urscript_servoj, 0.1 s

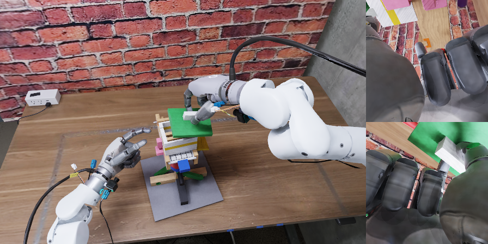R joints 6 -52 -53 -150 -28 -64 61, 481 -23 369, 6 19 -98, -100 1 -6, 12, tips -52 -155 227, -51 -173 227, -26 -147 133, -5 -150 127, 11 -158 120. L joints 65 21 -1 -102 -35 6 -31, 512 106 251, -8 -97 24, 88 -19 -44, 58, tips -80 135 218, -79 204 218, -34 149 119, -14 153 120, 4 157 115. Camera 41 66 873, 64 -10 -76, -15 -99 0
servoj([0.1008, -0.9138, -0.9322, -2.6122, -0.4841, -1.1117, 1.0712]) # right
rq_move(223) # right
set_thumb([-0.052, -0.155, 0.227]) # right
set_index([-0.051, -0.173, 0.227]) # right
set_middle([-0.026, -0.147, 0.133]) # right
set_ring([-0.005, -0.150, 0.127]) # right
set_little([0.011, -0.158, 0.120]) # right
servoj([1.1319, 0.3586, -0.0095, -1.7850, -0.6025, 0.0988, -0.5465]) # left
rq_move(97) # left
set_thumb([-0.080, 0.135, 0.218]) # left
set_index([-0.079, 0.204, 0.218]) # left
set_middle([-0.034, 0.149, 0.119]) # left
set_ring([-0.014, 0.153, 0.120]) # left
set_little([0.004, 0.157, 0.115]) # left

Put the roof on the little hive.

servoj([0.2671, -0.8117, -1.0877, -2.5173, -0.5376, -1.0924, 1.1678]) # right
rq_move(255) # right
set_middle([-0.026, -0.147, 0.132]) # right
rq_move(93) # left
set_thumb([-0.080, 0.136, 0.218]) # left
set_middle([-0.034, 0.149, 0.120]) # left
